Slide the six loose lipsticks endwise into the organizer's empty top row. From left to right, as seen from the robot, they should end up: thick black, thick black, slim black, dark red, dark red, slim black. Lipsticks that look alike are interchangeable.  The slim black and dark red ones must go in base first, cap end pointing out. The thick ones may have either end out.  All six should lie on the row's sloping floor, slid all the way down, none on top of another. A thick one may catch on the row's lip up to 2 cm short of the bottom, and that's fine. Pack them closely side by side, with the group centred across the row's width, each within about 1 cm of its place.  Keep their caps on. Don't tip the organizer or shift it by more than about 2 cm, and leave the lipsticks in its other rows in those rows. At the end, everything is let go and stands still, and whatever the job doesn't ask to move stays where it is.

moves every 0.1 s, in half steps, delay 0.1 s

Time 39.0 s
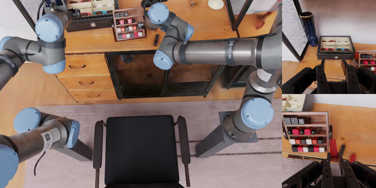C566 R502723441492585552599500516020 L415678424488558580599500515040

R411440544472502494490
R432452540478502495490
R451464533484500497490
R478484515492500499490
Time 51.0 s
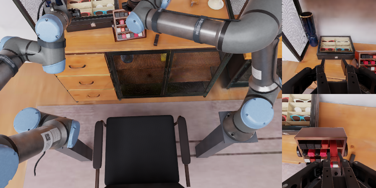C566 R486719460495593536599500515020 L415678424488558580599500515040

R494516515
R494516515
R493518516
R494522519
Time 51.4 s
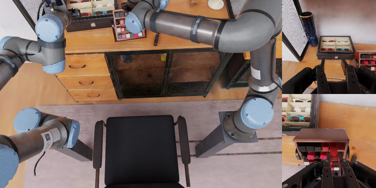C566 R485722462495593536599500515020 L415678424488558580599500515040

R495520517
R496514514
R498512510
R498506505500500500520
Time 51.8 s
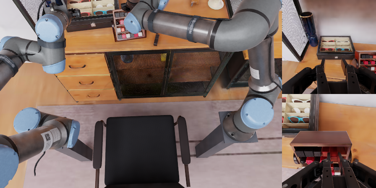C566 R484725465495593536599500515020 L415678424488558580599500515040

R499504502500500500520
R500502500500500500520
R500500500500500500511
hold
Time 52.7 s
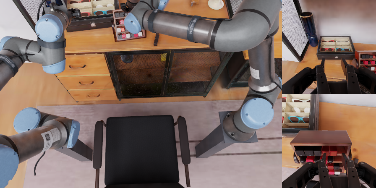C566 R485724464495593536599500514039 L415678424488558580599500515040

R547452462512512499500
R561444457515516500500
R570438454520520500500
R572438455522522501500
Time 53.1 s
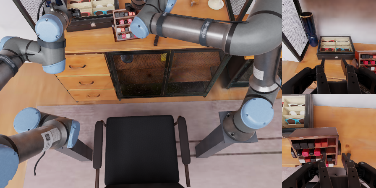C566 R493716457498591542600499507039 L415678424488558580599500515040

R571440457524524500500
R571442457527524499500
R559452465522520499500
R550460472518518499500
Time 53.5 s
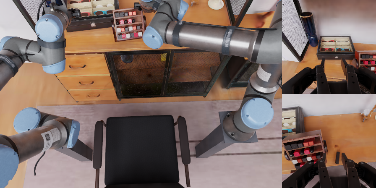C566 R506706450506583555600498492039 L415678424488558580599500515040

R526478485509510500500
R512490492504504500500
hold
hold
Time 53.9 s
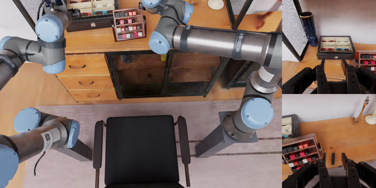C566 R511702447509580559599499486039 L415678424488558580599500515040

hold
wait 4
R496516500
R486562496503504499500
R478628490504506500500
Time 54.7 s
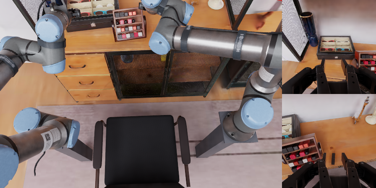C566 R511702447509580559599499486039 L415678424488558580599500515040

R478684480507510499500
R491710470507510499500
R508710462509510500500
R524690460509508500500
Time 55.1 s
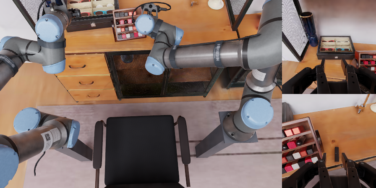C566 R508735443513577562598499481039 L415678424488558580599500515040

R531650465507506499500
R526596476505504498500
R514544489
R503512497
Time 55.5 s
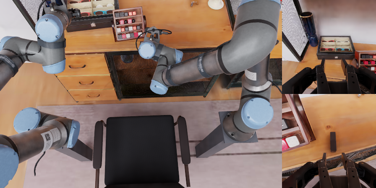C566 R512759437515574565597500477039 L415678424488558580599500515040

hold
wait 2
R501508507510500498500
R504516515522500494500
R506522522534500491500
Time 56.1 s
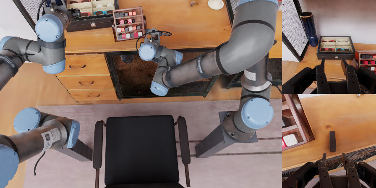C566 R512760438516572568597500477039 L415678424488558580599500515040

R505522524539500491500
R504516515527500494500
R504516515527500494500
R505516518529500493500
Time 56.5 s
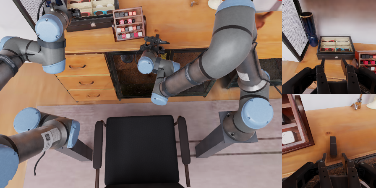C566 R513763442519556581597500477039 L415678424488558580599500515040

R505522519532500492500
R505518518522500494500
R504514511510500498500
R503510508
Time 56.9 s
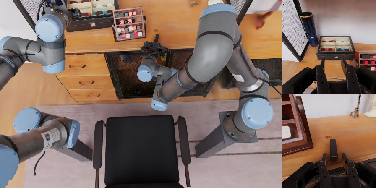C566 R514766445520542589597500477039 L415678424488558580599500515040

R503506503500500500460
R503504503501500498460
R501502503500500500463
R501502503500500500478
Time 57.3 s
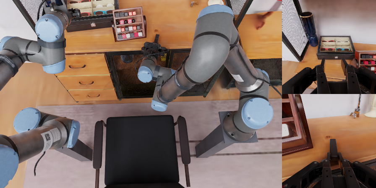C566 R514767445520541589597500478021 L415678424488558580599500515040

R499502502500500500480
R500500500500500500480
R501490498500500500480
R501482494
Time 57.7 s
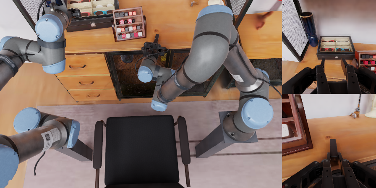C566 R514767446520540589597500478020 L415678424488558580599500515040

R499460487492498499490
R499444482485494500490
R497418472473488501490
R498404464469486502490
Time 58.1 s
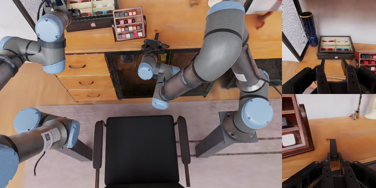C566 R514759443519546587598499480020 L415678424488558580599500515040

R494396454464484502490
R492398448464484502490
R481404444464484502490
R468406442464484502490
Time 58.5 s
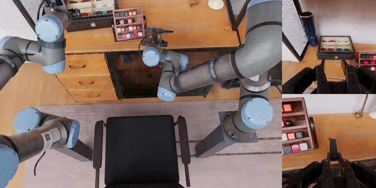C566 R513742435510564576599496490020 L415678424488558580599500515040

R452414481464484502490
R441420520463484504490
R441426564463486504490
R449434571464484502490
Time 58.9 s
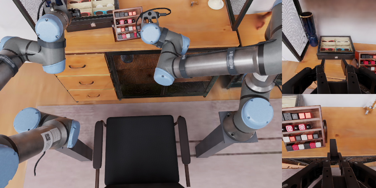C566 R504726433502579561600497501020 L415678424488558580599500515040

R456436581465484500490
R457438582465484500490
R468452569471488501490
R475466552479490502490
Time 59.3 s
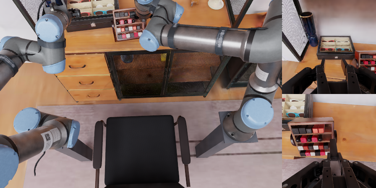C566 R496715447497591542599498511020 L415678424488558580599500515040

R490486524488496501490
R495494511
hold
hold
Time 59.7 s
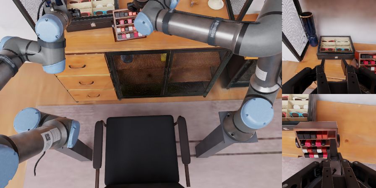C566 R493711451495593535599500514020 L415678424488558580599500515040

hold
R497504512
R495508522
R492512527
R493514525
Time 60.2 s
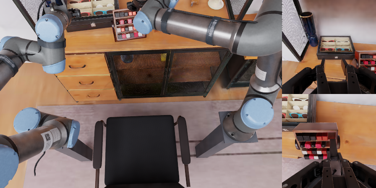C566 R493712454495594535599500514020 L415678424488558580599500515040

R494518524
R496520524
R497516516
R496516518
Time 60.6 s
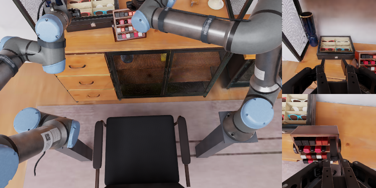C566 R492715458495594535599500514020 L415678424488558580599500515040

R495520517
R495516515
R496516514
R495518515
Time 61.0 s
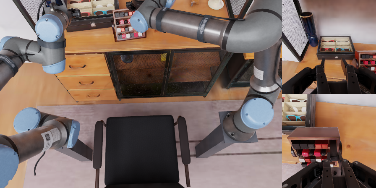C566 R491719461495594535599500514020 L415678424488558580599500515040

R496518514
R496518514
R495518515
R496522520
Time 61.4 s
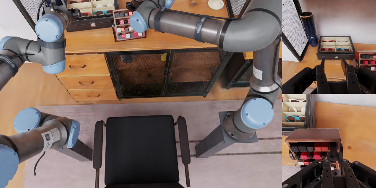C566 R491722463495594535599500514020 L415678424488558580599500515040

R495520517
R496514514
R498510510
R499504506503500499520
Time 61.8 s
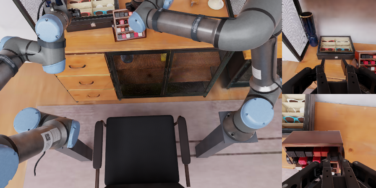C566 R490725466495594535599500514020 L415678424488558580599500515040

R501502503503500499520
R500500500500500500520
R501502498500500500511
R499500497
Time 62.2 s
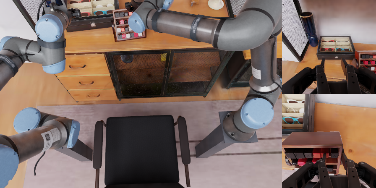C566 R490726467495593536599500514039 L415678424488558580599500515040

hold
R500490489
R503482484
R506466467
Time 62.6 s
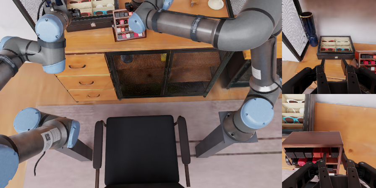C566 R490725466495593536599500514039 L415678424488558580599500515040

R507458459
R509440440
R511428431
R508432436
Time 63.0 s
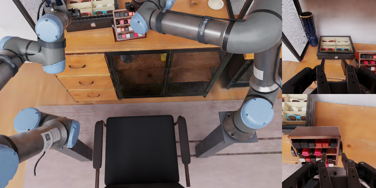C566 R491717458495593536599500514039 L415678424488558580599500515040

R508446451
R504474476
R503488488
hold
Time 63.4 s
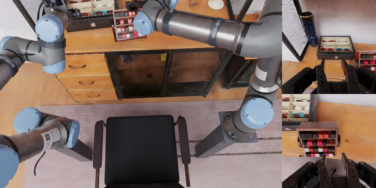C566 R492709450495593536599500514039 L415678424488558580599500515040

hold
hold
hold
hold
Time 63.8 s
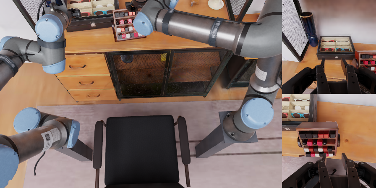C566 R492709450495593536599500514039 L415678424488558580599500515040

hold
hold
hold
hold
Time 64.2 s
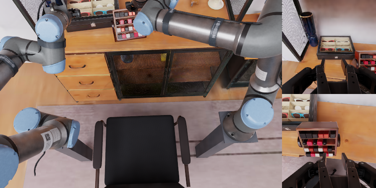C566 R492709450495593536599500514039 L415678424488558580599500515040

hold
hold
hold
hold
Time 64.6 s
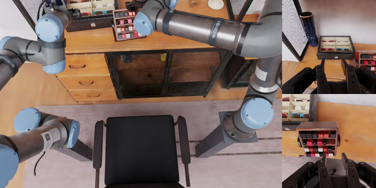C566 R492709450495593536599500514039 L415678424488558580599500515040

done
